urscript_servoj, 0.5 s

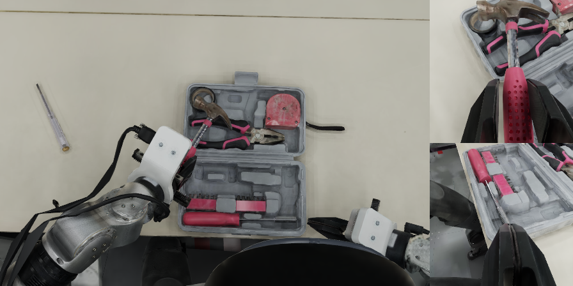R joints -34 -81 96 -9 40 -39 11, 154 -97 51, 27 85 -45, 95 -31 -1, 0. L joints -4 47 -20 -39 -57 49 22, 242 102 63, 67 -33 -66, -45 -89 0, 22. Camera 76 46 728, 27 2 -96, 7 -100 0
servoj([-0.6002, -1.4220, 1.6678, -0.1503, 0.6918, -0.6817, 0.1917]) # right
rq_move(255) # right
servoj([-0.0684, 0.8200, -0.3492, -0.6808, -0.9916, 0.8591, 0.3762]) # left
rq_move(186) # left

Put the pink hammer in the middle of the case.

servoj([-0.2100, 0.9542, -0.5123, -0.5977, -0.7885, 0.7229, -0.0803]) # left
rq_move(255) # left
